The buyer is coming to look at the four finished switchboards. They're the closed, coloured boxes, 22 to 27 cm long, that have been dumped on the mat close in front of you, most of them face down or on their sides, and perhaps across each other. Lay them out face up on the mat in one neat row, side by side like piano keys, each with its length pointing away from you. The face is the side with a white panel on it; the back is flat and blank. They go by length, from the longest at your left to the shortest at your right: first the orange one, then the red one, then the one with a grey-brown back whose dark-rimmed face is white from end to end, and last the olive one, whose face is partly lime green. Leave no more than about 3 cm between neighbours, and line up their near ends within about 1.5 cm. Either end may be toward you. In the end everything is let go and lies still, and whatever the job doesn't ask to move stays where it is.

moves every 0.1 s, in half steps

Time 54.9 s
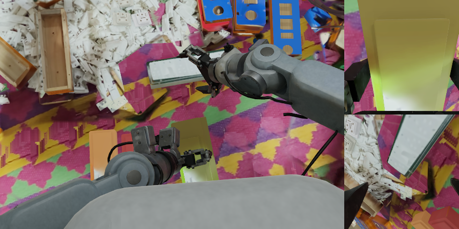C578 R510770341449583525551552432102e614672272 L517769283545586523587452509081e405688226

R494526538482524480500e437552509 L522532484484506532490e583552529
R493524531482528480500 L518538486484504534490e593550528
R496522522482526480500 L520538486484504534490
R494514521482524480500 L515540488484504534490
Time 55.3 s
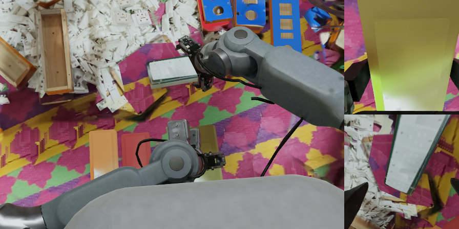C578 R509776346468592521544534417102e601679276 L521775280523597511597476510081e423698233

R498516520482524478500e425530522 L514542485484504534490
R494516517482524478500e417530519 L512544485484506536490
R493520511480526482500 L507546489489504527490
R500522514480524480500 L503548494492502519490e541496545
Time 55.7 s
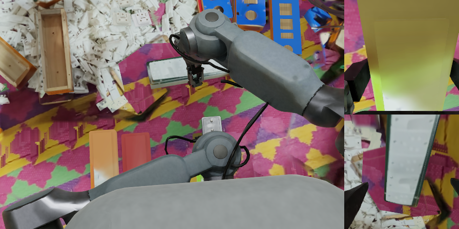C578 R509780348486598511532515407102e585683282 L526782277504600501600496508081e440701240

R504520517482524478500 L488546497495500511490e511490544
R501522512483524476500e410496534 L487536507501502506490
R503524508488516483500e429498520 L488530503
R499524506493510493500 L490530499
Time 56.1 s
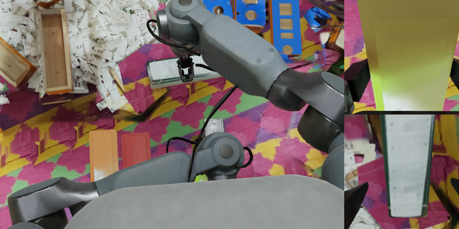C578 R508784350500600502521502402102e570682288 L525789277501600501600499508081e442700245

R510516503496506496500 L494528499e497492524
R502504502 L494528497e497490528
R498498502 L487518505
R496498502 L488518503
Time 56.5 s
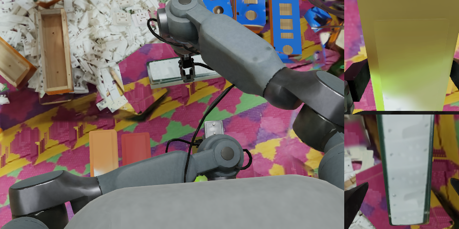C578 R509786350501600501519500402102e568682288 L525793277501600501600499508081e442699249

L492518501
L492520501e500494520
L494518501e500492522
L491518505
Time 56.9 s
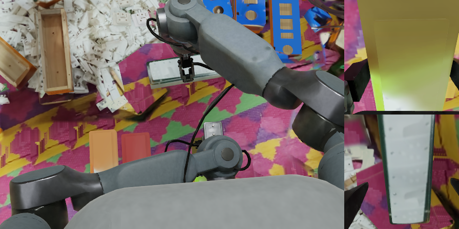C578 R509785350501600501519500402102e568682288 L525796277501600501600499508081e442698251

L492518503
L494514501
L494508501
L494504499e499496512
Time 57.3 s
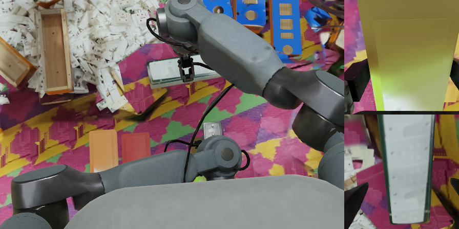C578 R509785350501600501519500402102e568682288 L525797277501600500600499508081e442698251

L494504499e499496512
L494504503
L494504503
L496502502
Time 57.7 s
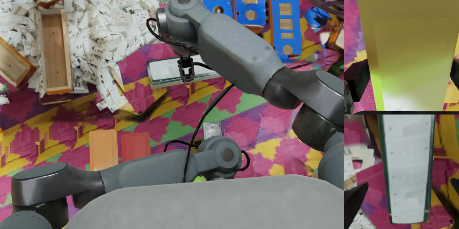C578 R509785350501600501519500402102e568682288 L525798277500600501600500508081e442698252

hold
hold
hold
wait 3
R500510500 L500500500500498500514
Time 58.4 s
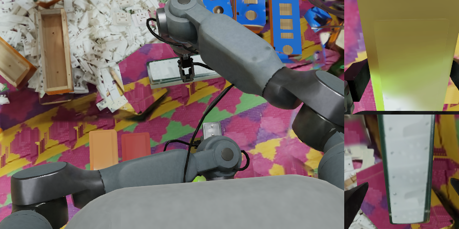C578 R509785350501600501519500402102e568682288 L524798277500600501600500508081e442698253

R500520500 L500500500500498500510
R500524498 L500478498498500500508
R502526496 L500458498
R502524496 L502438504e481488522
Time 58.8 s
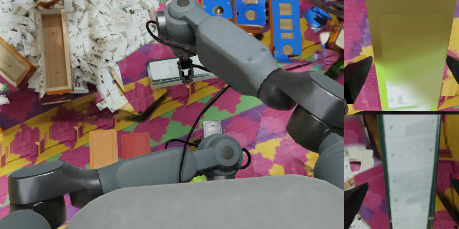C578 R509790351501600501519501402102e565682288 L524792276500600499600500508089e440697253

R502522496 L500428504e477484528
R500518496 L497432506
R500516496 L490444499
R500516498 L480452498
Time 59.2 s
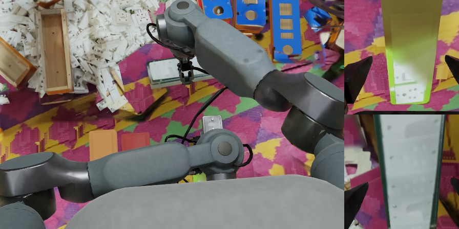C578 R509793351501600501519501402102e563683288 L522780276500600499600500508089e436694258

R500514498 L478460502e468476533
R500512496 L486466500e473470543
R500508496 L487474505
R500510496 L488482499
